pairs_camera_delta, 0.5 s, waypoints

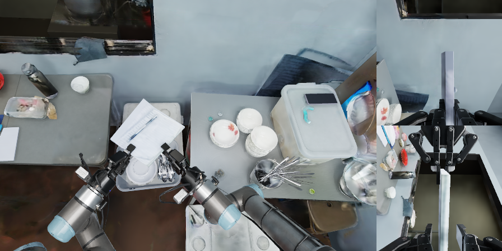R -80 82 783, -68 -67 28, 8 -45 -89, 39. L -195 81 775, 56 -72 42, 7 -46 -89, 13. Camera 1143, 8 -45 -89

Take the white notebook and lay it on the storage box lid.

R: position x=-10 y=-10 z=+3 grip=-1 | L: grip=-12
